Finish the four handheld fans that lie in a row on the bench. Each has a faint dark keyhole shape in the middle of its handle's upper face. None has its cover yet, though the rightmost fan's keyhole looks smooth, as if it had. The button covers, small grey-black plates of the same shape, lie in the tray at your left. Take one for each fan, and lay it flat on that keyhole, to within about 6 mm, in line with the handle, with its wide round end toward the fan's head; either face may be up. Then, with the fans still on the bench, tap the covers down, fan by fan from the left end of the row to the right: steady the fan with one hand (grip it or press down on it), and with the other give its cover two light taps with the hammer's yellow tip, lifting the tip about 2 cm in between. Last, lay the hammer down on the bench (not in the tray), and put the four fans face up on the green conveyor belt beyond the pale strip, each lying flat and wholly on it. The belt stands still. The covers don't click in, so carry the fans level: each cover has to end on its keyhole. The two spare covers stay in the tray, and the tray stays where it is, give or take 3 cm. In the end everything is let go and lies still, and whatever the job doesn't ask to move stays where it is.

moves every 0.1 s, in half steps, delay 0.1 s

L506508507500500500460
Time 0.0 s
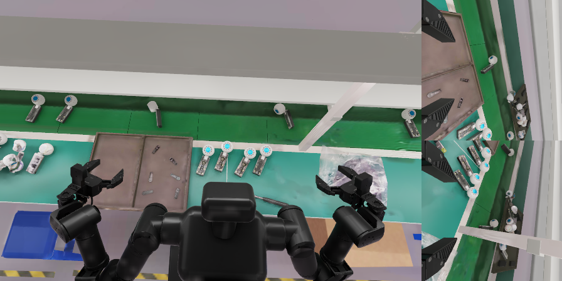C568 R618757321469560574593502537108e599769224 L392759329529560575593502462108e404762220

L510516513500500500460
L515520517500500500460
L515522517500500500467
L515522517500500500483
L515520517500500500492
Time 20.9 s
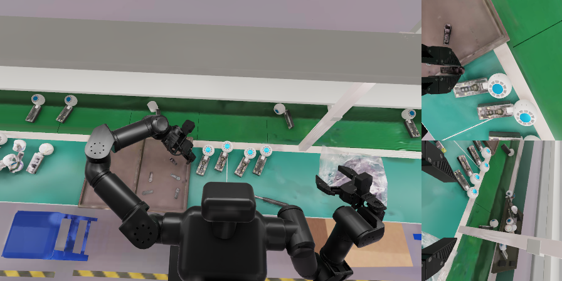C568 R618757321469560574593502537108e599769224 L472805347517598489583480448018e399707317

L531494498499500497490
L531494498498500495490
L533494498
L529494499
L527494498499498497490e508510508
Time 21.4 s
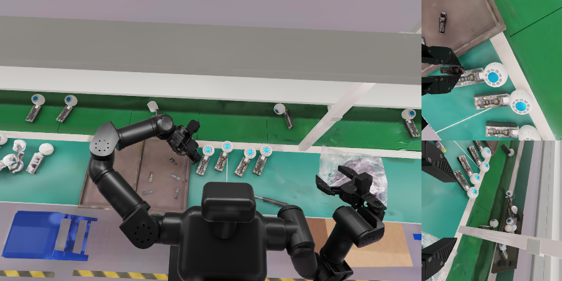C568 R618757321469560574593502537108e599769224 L479804346520597488583477449018e402707319

L529494497e508512508
L531496498500500496490
L533494498500500496490
L532494496
L527496498499500497490
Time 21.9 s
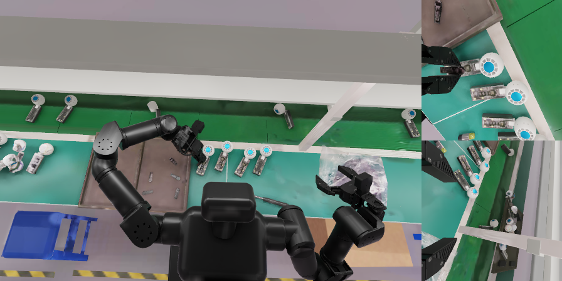C568 R618757321469560574593502537108e599769224 L486803345522597487583474450018e404708321

L527496498
L531496498497498497490
L532496496
L531498498500500496490
L531498498
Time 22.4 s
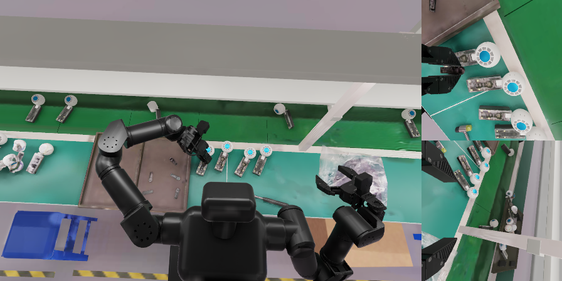C568 R618757321469560574593502537108e599769224 L493803344524596485583472451018e408709323

L527498498
L528496496499500497490
L529498497497498497490
L531498498
L533498498500498496490
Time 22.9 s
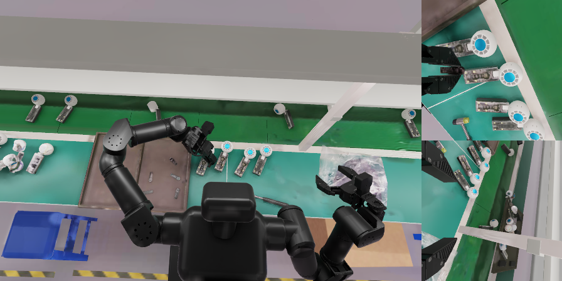C568 R618757321469560574593502537108e599769224 L500803343527595484582469452018e411710325

L533496498e510516506
L528498494
L530498495497500497490
L529498497
L531496498500500496490
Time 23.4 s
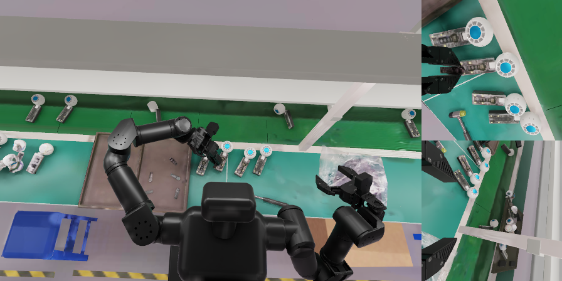C568 R618757321469560574593502537108e599769224 L507803342529594483582466453018e414712327

L534496497500500496490
L534498497498500495490
L528498496
L527498498499498497490
L531496498499498497490
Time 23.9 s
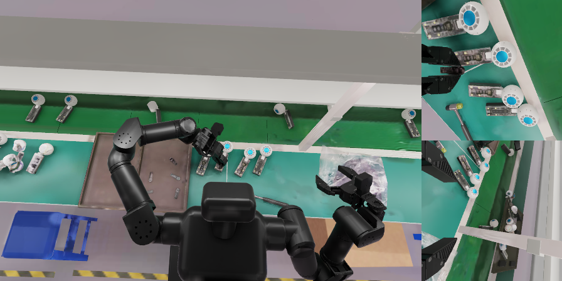C568 R618757321469560574593502537108e599769224 L514803341532593482581463454018e418713328

L532496496500500496490
L531498498500500496490
L534498497497498497490
L529496497
L527496498500500496490e512518503
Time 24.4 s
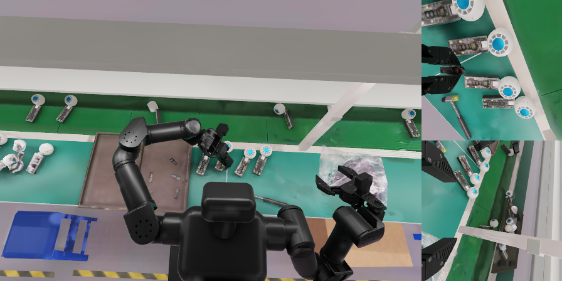C568 R618757321469560574593502537108e599769224 L520803339534592480581461456018e422715330

L529498499e512520503
L532498496499498497490
L534496497499498497490
L534498497500500496490
L527498498
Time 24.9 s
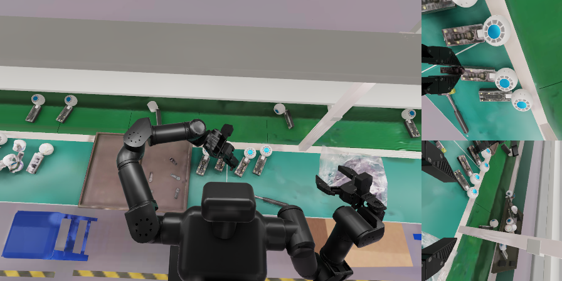C568 R618757321469560574593502537108e599769224 L528803338537591480580458457018e426718331

L528496496499500497490
L531496498497498497490
L534498497498498495490e516518502
L532498496e514520502
L532498496500500496490
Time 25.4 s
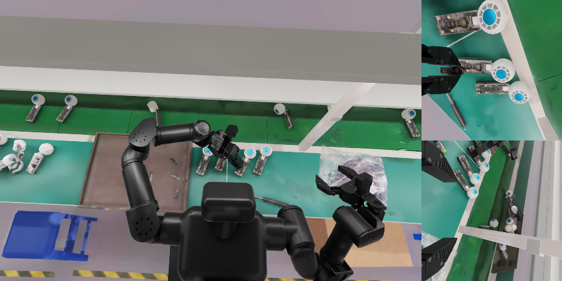C568 R618757321469560574593502537108e599769224 L534803337539590479579456458018e429720332

L529496497
L529496499499498497490
L531496498497498497490
L532496496
L532496496500498496490
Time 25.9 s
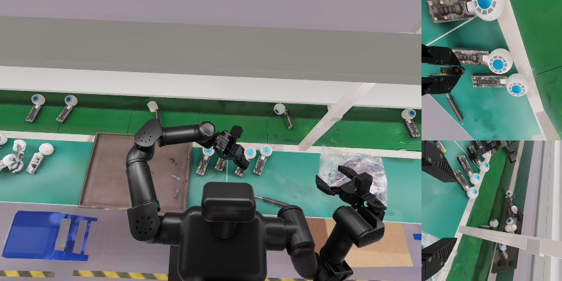C568 R618757321469560574593502537108e599769224 L541803336541588478578453459018e434723332

L534496497500498496490e516524498
L528498496e514526497
L528496494498500495490
L529496497
L532496496497500497490
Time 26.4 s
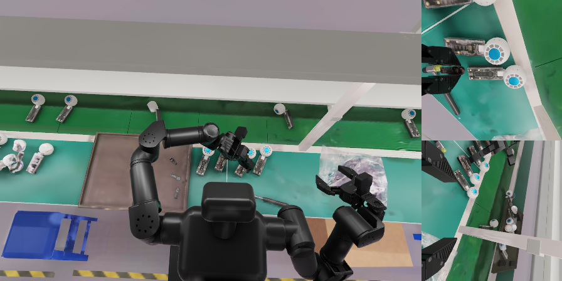C568 R618757321469560574593502537108e599769224 L547802335544587478577451460018e437726332

L535496495
L534496497498498495490e519522497
L528496496e512524496
L528498496
L531496498500500496490
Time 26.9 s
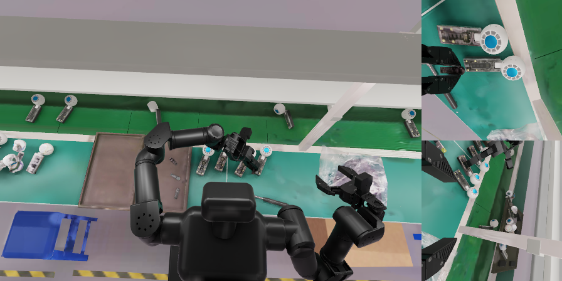C568 R618757321469560574593502537108e599769224 L554802334546585476576448462018e442730332

L534496497
L531498498499498497490
L535496495498498495490e522522494
L527498498e516524493
L523506497
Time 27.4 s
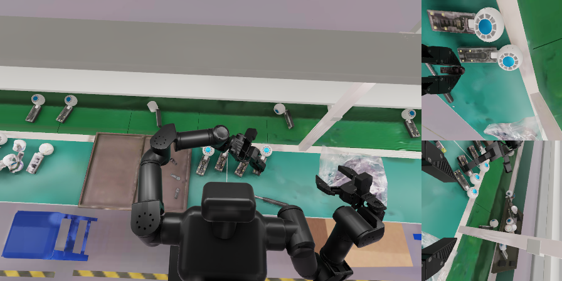C568 R618757321469560574593502537108e599769224 L562802333549584476575446463018e447732331

L520508498499500497490
L521510496498500495490
L519512497
L517512496499498497490
L514510497
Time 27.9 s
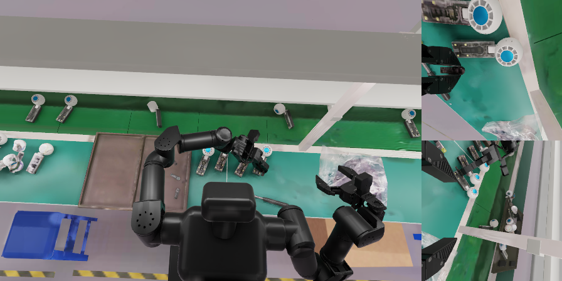C568 R618757321469560574593502537108e599769224 L566805332551582475574443464018e451736330

L512510498
L514508497499500497490
L512506498e509518493
L510506498e508518492
L512502498
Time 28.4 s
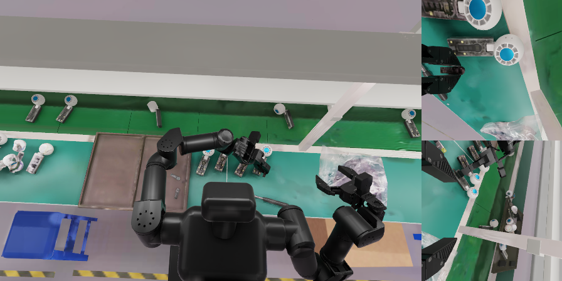C568 R618757321469560574593502537108e599769224 L568808332552582475573442464018e453738329

L509500499499500497490
L506502500
L506504500
L509502499
L507502499
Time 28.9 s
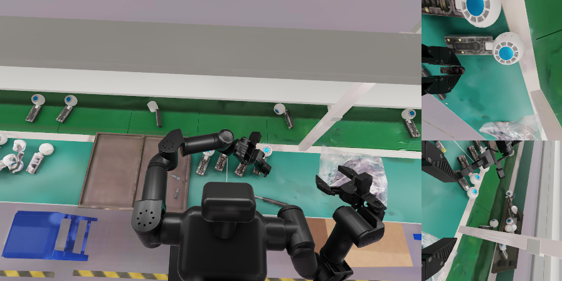C568 R618757321469560574593502537108e599769224 L570809332553581475573441465018e454740329

L505504498
L503504497
L503504497
L504504500
L503504499
